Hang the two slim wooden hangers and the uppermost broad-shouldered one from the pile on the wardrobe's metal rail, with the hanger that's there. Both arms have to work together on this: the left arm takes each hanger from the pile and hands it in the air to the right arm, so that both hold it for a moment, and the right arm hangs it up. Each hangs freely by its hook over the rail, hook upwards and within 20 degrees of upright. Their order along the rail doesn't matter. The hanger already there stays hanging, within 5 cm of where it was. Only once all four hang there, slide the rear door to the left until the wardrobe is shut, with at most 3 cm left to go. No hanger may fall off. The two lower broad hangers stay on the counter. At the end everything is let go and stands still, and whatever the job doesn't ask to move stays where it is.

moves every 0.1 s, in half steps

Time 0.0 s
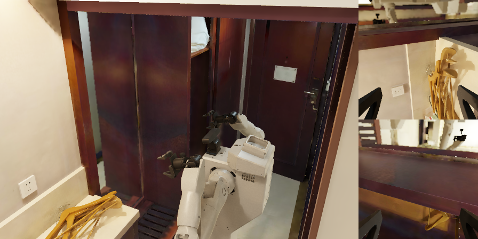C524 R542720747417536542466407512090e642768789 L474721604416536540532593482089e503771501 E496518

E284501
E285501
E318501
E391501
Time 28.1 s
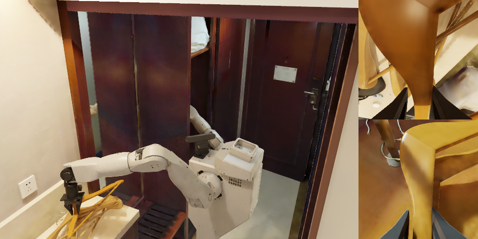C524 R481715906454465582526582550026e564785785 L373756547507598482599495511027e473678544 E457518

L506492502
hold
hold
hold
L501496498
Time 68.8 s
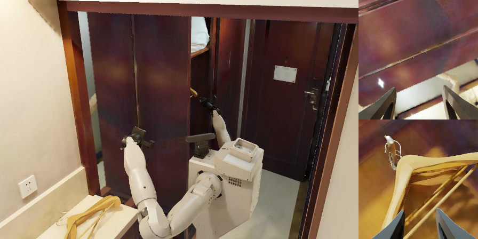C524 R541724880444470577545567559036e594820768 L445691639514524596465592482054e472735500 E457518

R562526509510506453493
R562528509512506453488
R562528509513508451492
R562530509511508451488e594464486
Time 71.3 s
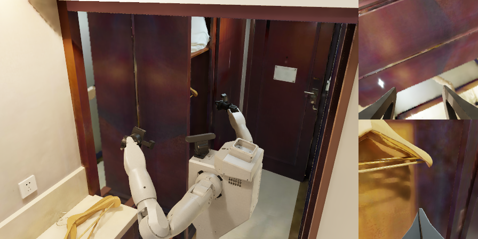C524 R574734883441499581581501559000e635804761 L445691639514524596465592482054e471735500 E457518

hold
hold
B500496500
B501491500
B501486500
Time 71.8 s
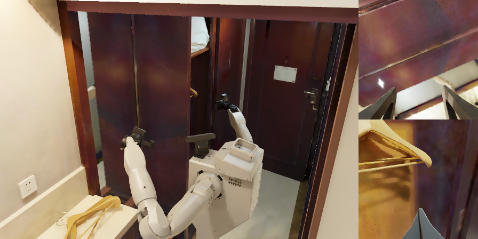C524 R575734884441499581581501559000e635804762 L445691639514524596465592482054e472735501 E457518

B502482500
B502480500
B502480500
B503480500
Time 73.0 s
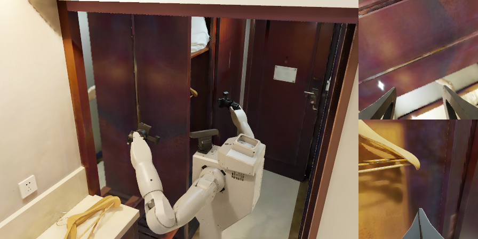C524 R581734898441499581581501559000e641804775 L451691653514524596465592482054e478735514 E457518

B503480500
B503480500
B503480500
B503480500
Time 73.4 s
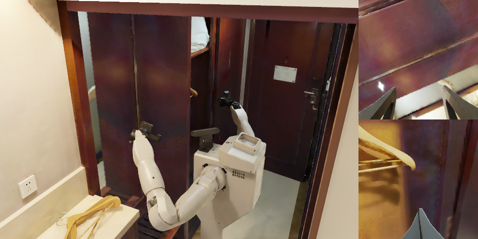C524 R583734903441499581581501559000e643804780 L453691658514524596465592482054e480735519 E457518

B503480500
B503480500
B503480500
B503480500
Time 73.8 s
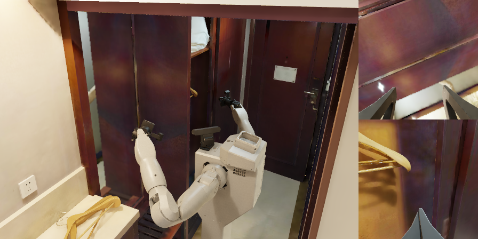C524 R584734907441499581581501559000e645804784 L455691662514524596465592482054e481735523 E457518

B502480500
B502480500
B502480500
B503480500
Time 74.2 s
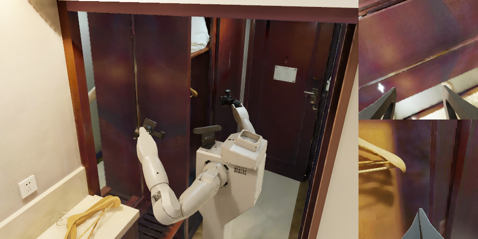C524 R586734911441499581581501559000e647804789 L457691667514524596465592482054e483735528 E457518

B503480500
B503480500
B503480500
B503480500
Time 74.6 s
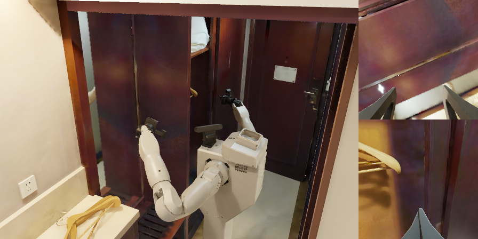C524 R589734917441499581581501559000e649804794 L459691672514524596465592482054e486735533 E457518

B503479500
B503479500
B503479500
B502485500
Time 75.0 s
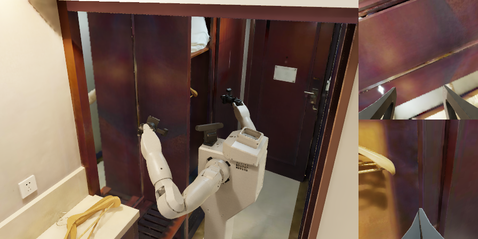C524 R591734922441499581581501559000e651804799 L461691677514524596465592482054e487735538 E457518

B502490500
B501495500
hold
hold
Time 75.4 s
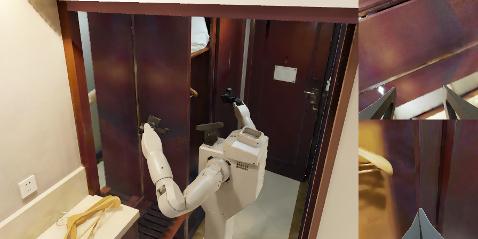C524 R591734923441499581581501559000e652803801 L461691678514524596465592482054e488735540 E457518

hold
R497500514
R493500525
R485500556
R477498577
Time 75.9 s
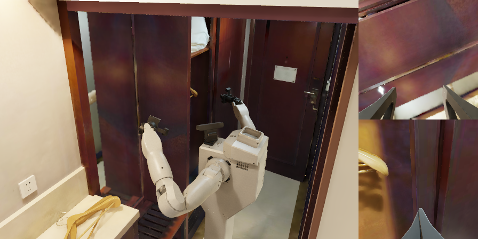C524 R590735931441500581581501559000e650799804 L462691678514524596465592482054e488735540 E457518

R475494591498502499500
R475488591
R470486585
R470486581
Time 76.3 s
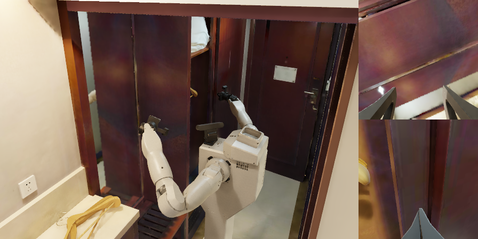C524 R584736949442501581581500558000e645786812 L462691678514524596465592482054e488735540 E457518

R467486565
R466486556
R473484535
R478486520
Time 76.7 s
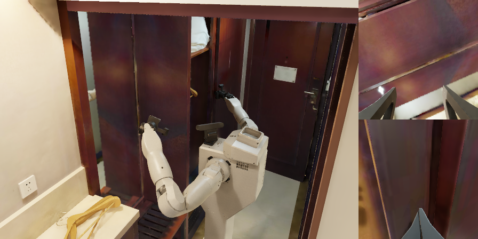C524 R578735958442501581581500558000e640775817 L462691678514524596465592482054e488735540 E457518

R492488506
hold
R502504501
R504504501
R504504501
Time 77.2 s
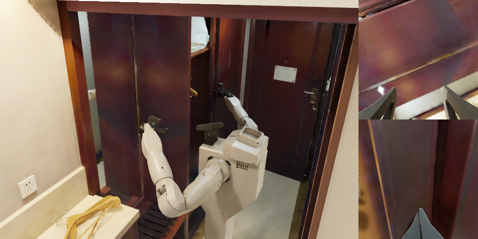C524 R577733959442500581581500558000e639774818 L462691678514524596465592482054e488735540 E457518

R502504501
hold
hold
R495500502
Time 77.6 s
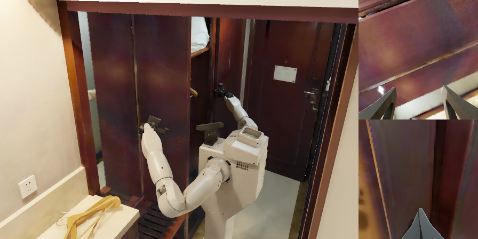C524 R577734959442500581581500558000e639774818 L462691678514524596465592482054e488735540 E457518

R492500504
R490500505
R488494504
R484490503
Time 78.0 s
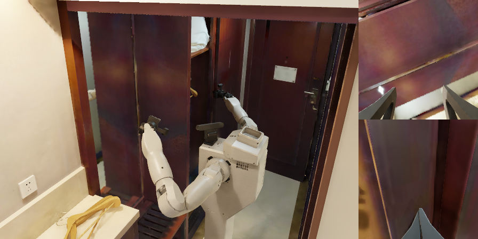C524 R575735960441501581581501559000e639773818 L462691678514524596465592482054e488735540 E457518

R486492504
R487494506
R489496507
R490496505
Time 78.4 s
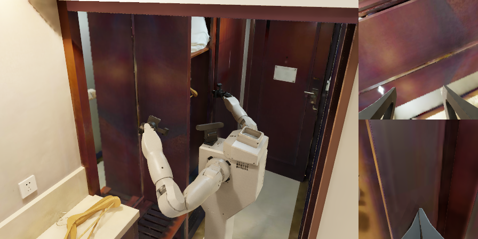C524 R573734961441500581581501559000e638771819 L462691678514524596465592482054e488735540 E457518

R488494504
R485496505
R485498505
R485496506
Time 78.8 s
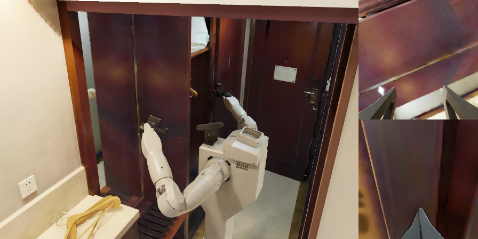C524 R574734962442500581581502558000e638769819 L462691679514524596465592482054e488735540 E457518

R485496506
R482496504
R480496502
R500500500500500500500
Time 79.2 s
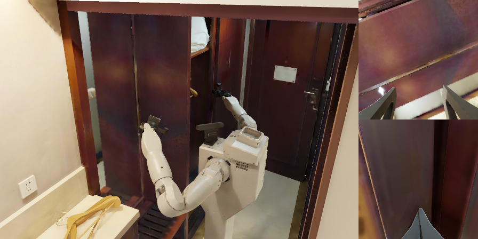C524 R574735964444500583583502556000e637767820 L462691679514524596465592482054e487735540 E457518

R500500500
R496500499
R492498497
R494500498
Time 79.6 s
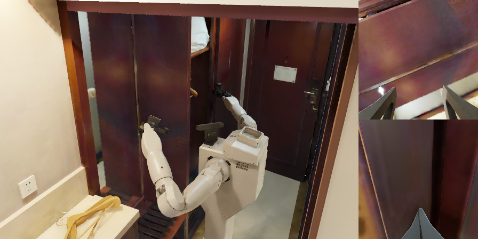C524 R574735964443500582582502557000e637767820 L462691679514524596465592482054e488735540 E457518

R494500498
R486496493
R471490492501500498500
R455484489
R442478484
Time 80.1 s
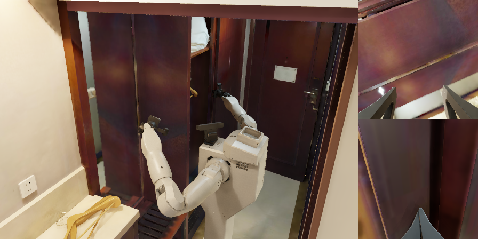C524 R575735964447500585585503553000e637767820 L462691679515524596465592482054e487735540 E457518

R434472477504494495500
R424466468506490496500
R415462463505484497500
R408458460505482497500
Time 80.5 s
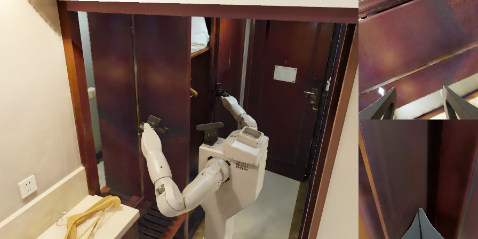C524 R575735965453502588588502547000e637766820 L462691680515524596465592482054e487735541 E457518

R398452453505480497500
R389446446507478498500
R395446442506474500500
R370438433508466501500e492480506 B501499505
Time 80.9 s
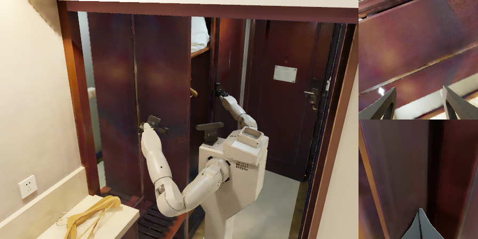C524 R575734964457504590590501543000e638766820 L462692680515524596465592482054e487735541 E457518

R379448440508468501500
R384450436508466503500
R391452428508466503500 B501499505
R392456418508464503500 B501499506
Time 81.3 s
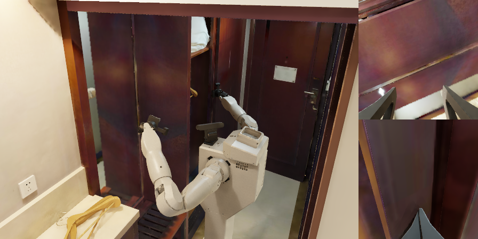C524 R574734962457504590590501543000e639768819 L462692680515524596465592482054e486735541 E457518

R389458417508462503500 B501499506
R390462411508462503500 B501499505
R396466407508462501500 B501499505
R397470398506460502500 B501499506
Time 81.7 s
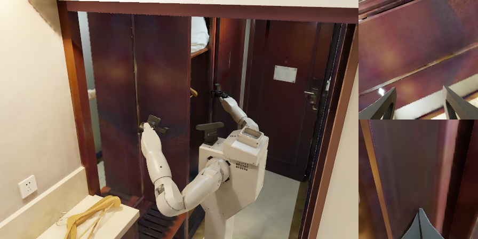C524 R570734955452503588588500548000e641774817 L462692680515524596465592482054e486735541 E457518

R395474398506460502500 B501499506
R396478396506462502500 B501500505
R401484393506462502500 B501500505
R404486388504462501500 B501500505
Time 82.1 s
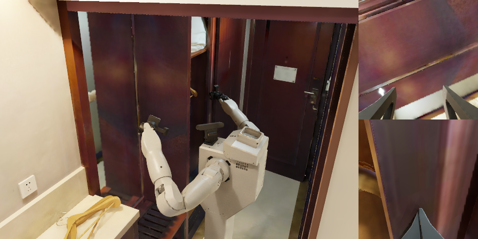C524 R565734944446502584584500554000e644782814 L462692680515524596465592482054e486735541 E457518

R405492386504460501500 B501500505
R403494387504462501500
R408496389502464501500
R413500389503466499500
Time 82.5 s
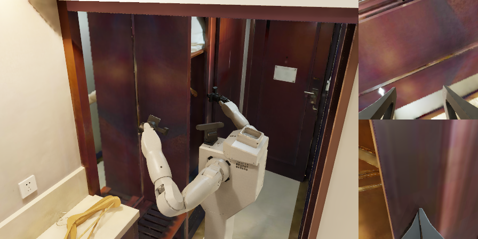C524 R559734931438500578578501562000e646789811 L462692680515524596465592482054e486735541 E457518

R415502387503466499500
R415504387501466498500
R413506389501466498500
R414506391500466500500
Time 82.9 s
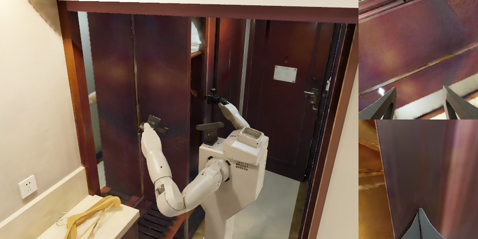C524 R553734919432499573573500568000e648794808 L462692680515524596465592482054e487735541 E457518

R421508391498466499500
R425510390499468497500
R423510390499468497500
R423512390498468499500
